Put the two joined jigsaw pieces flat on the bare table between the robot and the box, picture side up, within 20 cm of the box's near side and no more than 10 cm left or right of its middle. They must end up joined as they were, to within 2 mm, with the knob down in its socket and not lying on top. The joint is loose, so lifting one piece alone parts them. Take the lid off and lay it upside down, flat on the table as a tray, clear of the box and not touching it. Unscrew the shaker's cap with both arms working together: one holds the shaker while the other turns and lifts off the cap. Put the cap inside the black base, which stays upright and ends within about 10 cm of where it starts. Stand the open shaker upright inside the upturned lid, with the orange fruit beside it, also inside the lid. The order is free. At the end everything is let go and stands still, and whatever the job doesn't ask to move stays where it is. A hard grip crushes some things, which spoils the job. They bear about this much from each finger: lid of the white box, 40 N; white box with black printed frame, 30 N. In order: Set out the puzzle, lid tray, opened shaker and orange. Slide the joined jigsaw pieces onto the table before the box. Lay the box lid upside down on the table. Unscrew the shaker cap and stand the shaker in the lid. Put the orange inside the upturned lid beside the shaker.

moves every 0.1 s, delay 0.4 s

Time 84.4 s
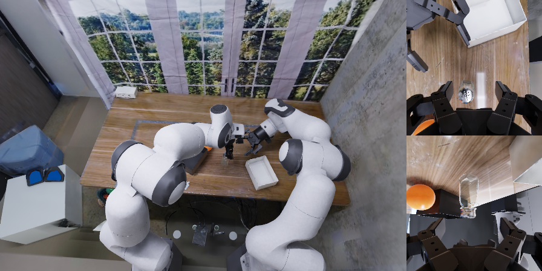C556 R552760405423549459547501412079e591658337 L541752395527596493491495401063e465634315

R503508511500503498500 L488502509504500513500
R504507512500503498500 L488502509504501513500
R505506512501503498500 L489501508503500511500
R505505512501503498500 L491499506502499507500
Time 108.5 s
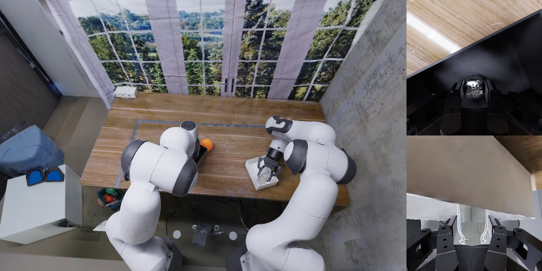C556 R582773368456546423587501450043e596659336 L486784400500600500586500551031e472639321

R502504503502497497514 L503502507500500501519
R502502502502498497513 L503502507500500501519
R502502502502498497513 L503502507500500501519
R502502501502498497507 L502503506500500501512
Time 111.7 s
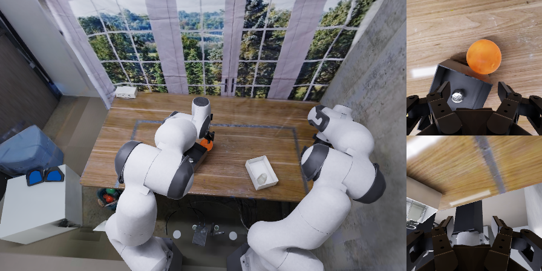C556 R637754373468578446587501450056e602647321 L501759417501600503598500478072e469637318

R510498493504498495500 L509508511498513501500
R509498494504498495500 L508507511498511501500
R507499494503498496500 L506505509498508501500
R505499494503497496500 L505504508498508501500
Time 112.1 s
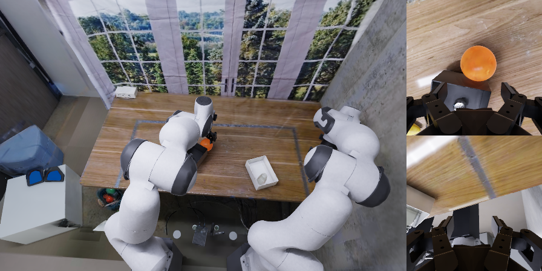C556 R644753372470581450587502450056e603646318 L504762420501600502592500462081e471640322

R504499494502497496500 L505504507498508501500
R503499494502498496500 L505505507498508501500
R503498495502498496500 L505504506498507501500
R503498495502498496500 L503503505498505501500
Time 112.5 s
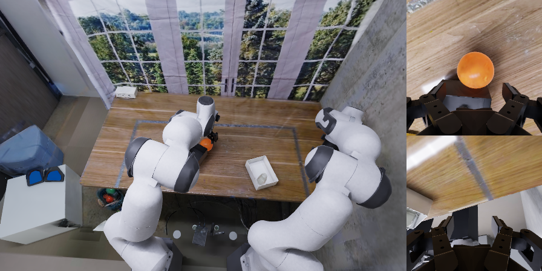C556 R645753372471582452587502450056e603645318 L506764422501600502588500452083e473642324

R503498495502498496500 L502501503498503501500
R502499495502498496500 L501500502
R502499495502498496500 L500499502
R501498495502498497500 L500499501
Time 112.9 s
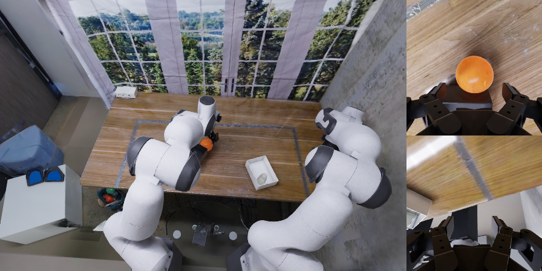C556 R646753372471583452587502450056e603645318 L507765424501600502584501446083e474643326

R501498495501498497500
R501499496
R501500496
R501500496
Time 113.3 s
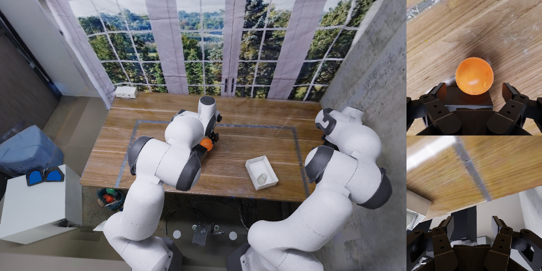C556 R646753372472583452587501451056e603644317 L508766424501600502583501444083e474644326

R501500497
R501500497 L500499502
R501500497
R501500497
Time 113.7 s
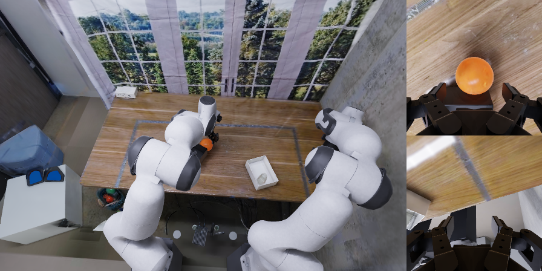C556 R646753371473583452587501451056e602644317 L508766424501600502583500444083e474644326

R500500497
R500500497
R500499497
R500499498
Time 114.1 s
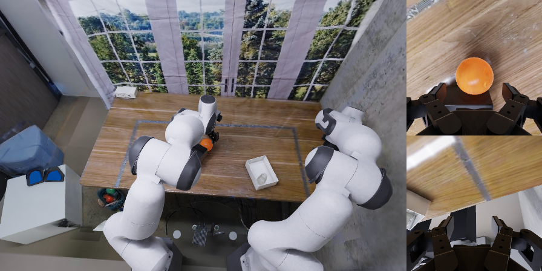C556 R646753371473583452587501451056e602644317 L508765425500600501583500444083e474644327

R500499498
hold
hold
hold
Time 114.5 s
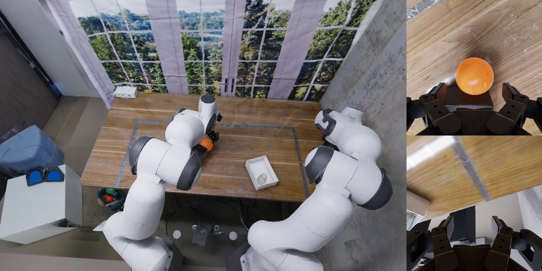C556 R646753371473584452587500451056e602644316 L508765425500600500583500444083e474644327

hold
hold
hold
hold
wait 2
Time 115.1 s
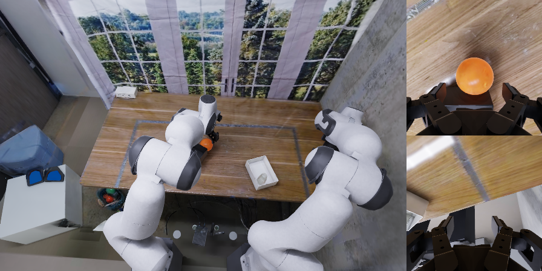C556 R647753371474584452588500452056e602643316 L508765425500600500583500444083e474644327

hold
hold
hold
L500508499
